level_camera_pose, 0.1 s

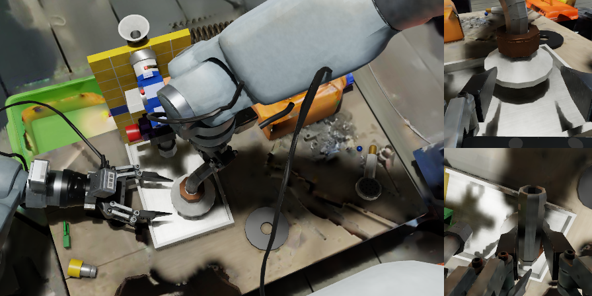R -18 854 321, 0 100 1, 65 0 -76, 22. L -101 923 282, 96 26 0, 0 0 -100, 62. Camera 984, 0 92 38, 100 0 0
R495714330500600501565500424022 L475731321596526500500500400062

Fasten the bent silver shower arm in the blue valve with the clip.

R495713330500600500565500424000 L473731322596527502502500400062
